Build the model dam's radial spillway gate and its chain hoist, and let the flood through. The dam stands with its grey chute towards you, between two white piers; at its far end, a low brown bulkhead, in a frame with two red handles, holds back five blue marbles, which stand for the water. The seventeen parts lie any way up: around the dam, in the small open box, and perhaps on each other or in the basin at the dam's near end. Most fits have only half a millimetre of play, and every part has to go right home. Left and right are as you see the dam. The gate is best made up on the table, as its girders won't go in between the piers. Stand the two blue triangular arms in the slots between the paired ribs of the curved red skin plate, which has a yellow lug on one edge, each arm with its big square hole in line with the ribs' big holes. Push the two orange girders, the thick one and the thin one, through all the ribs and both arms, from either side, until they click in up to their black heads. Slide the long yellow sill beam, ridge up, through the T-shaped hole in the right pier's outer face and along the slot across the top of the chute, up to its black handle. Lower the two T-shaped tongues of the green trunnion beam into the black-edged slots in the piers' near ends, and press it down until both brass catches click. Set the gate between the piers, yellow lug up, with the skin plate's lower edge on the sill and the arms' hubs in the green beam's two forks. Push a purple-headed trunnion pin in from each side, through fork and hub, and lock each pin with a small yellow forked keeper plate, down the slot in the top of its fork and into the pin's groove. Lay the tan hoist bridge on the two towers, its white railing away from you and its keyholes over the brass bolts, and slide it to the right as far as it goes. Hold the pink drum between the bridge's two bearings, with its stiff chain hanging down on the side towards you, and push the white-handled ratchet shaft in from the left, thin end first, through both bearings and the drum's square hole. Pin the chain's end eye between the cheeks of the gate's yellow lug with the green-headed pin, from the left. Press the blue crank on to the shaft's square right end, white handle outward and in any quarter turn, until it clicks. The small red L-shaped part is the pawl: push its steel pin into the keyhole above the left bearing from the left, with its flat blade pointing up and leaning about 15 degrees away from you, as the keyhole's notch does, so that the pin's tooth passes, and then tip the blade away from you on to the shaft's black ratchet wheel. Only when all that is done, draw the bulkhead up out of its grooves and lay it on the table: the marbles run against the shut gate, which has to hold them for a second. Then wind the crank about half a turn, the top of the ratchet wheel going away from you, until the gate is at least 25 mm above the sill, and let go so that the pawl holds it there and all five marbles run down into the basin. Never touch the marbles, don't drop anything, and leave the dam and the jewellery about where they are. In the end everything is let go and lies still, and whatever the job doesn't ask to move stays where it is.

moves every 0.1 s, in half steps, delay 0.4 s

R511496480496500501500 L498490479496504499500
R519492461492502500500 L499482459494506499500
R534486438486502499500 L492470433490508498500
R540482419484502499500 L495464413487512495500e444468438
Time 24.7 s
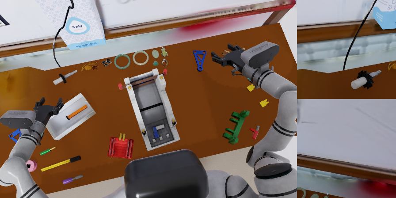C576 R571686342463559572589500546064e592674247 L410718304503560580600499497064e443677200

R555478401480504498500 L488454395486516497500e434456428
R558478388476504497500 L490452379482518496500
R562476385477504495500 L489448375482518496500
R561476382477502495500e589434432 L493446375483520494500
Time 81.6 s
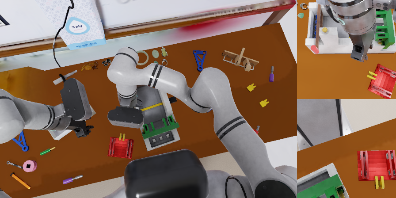C576 R489708281497596474401500512029e540633286 L459676275524597508532500405026e404621239

R496568454
R500566465
R498558471e500518490
R498550479e497508493
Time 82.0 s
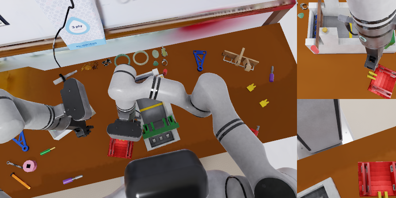C576 R487715272497596473401500511029e541638284 L459676275524597508532500405026e404621239

R495546485
R497538487
R499530487
R500516492498500500471
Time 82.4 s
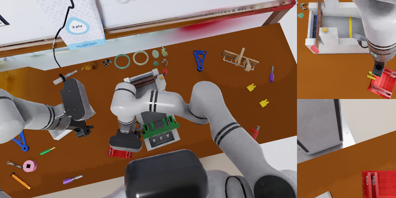C576 R487728265497596473401500511029e541645281 L459676275524597508532500405026e404621239

R501506496498500500471e499494504
R500500500498500502483e501492506
R500500502500500500484
R500500502500500500484
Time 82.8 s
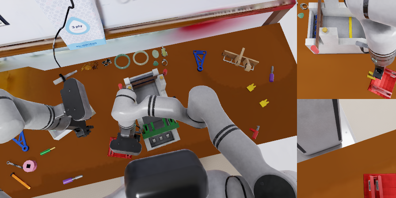C576 R486735263497596473401500511023e540647279 L459676275524597508532500405026e404621239

R500500500500500500484
hold
hold
hold
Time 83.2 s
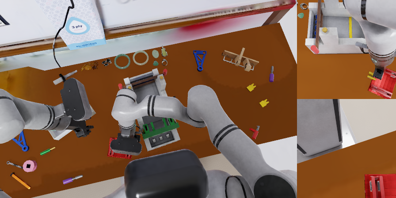C576 R486735263497596472401500511017e540646279 L459676275524597508532500405026e404621239

hold
R500482500 L484500497
R500466500 L467500493
R489460495491502514490 L461500491
R481462492484504527490 L465500492
R480464498480506535490e578512527 L479500495
R476464497479506538490e580516520 L490502498
R477462501479510538490
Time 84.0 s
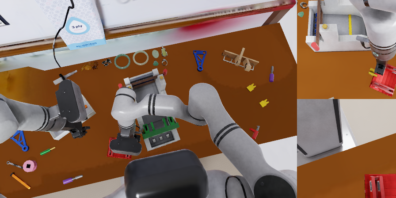C576 R486731262495595471401498511017e542645281 L456676274524597509531501405026e402621236

R477456501479514540490
R480450508480516543490
R480446514480518545490
R483440523480522545490
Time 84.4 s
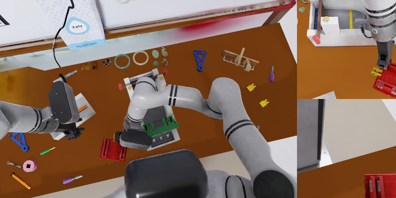C576 R481724260471586458404475515017e556649284 L452676273524597508532500405026e401621233

R486434528480524545490
R494428538481528547490 Le497490495
R498426545482532545490 Le497490495
R508426557482536543490
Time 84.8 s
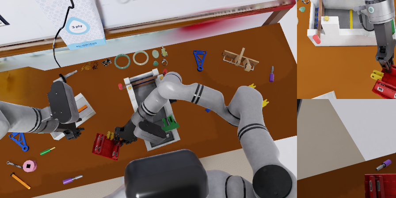C576 R477713262442566452419449529017e572657280 L452676273524597508532500405026e401621233

R510424564485538542490
R521428572486542538490
R528430578486544536490
R541438585485548531490
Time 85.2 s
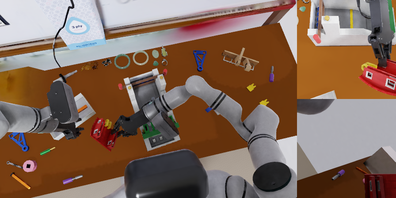C576 R476698270416536461447432550017e584666268 L452676274524597508532500405026e400620233

R546440588485550530490
R557452593487552524490
R563460594485552519490
R572472592482552515490
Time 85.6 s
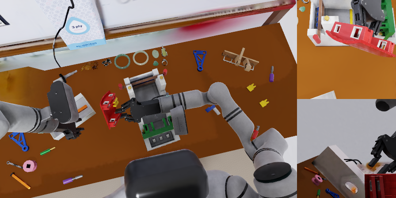C576 R481684286401509487484428568017e591672253 L452676273524597508532500405026e400620233

R577480589481550510490
R583494586481550504490e520492447
R589504581480550500490e530486455
R595520570475548492490
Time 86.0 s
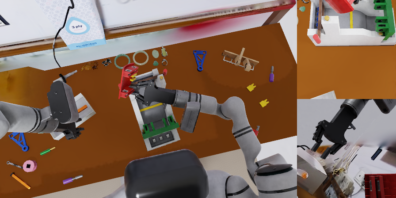C576 R491676303402495519518434573017e592675238 L452676273524597508532500405026e400620233

R596530566474546488490
R587532550479536485490
R578532538482530482490
R573536530480526477490
